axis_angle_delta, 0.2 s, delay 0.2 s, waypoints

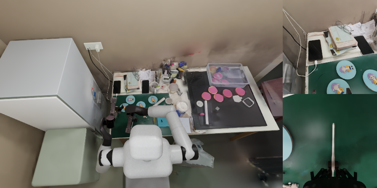R 356 108 12, 1 1 -100, 27 96 1, 6. L 461 228 171, 80 -11 -59, -16 -99 -2, 71. Camera -90 19 1364, 48 -1 -88, -6 -100 -2

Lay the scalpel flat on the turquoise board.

right position: 0.0 -0.5 2.6; rotation: -0.40 0.91 0.11 0.5; gripper: 0.0
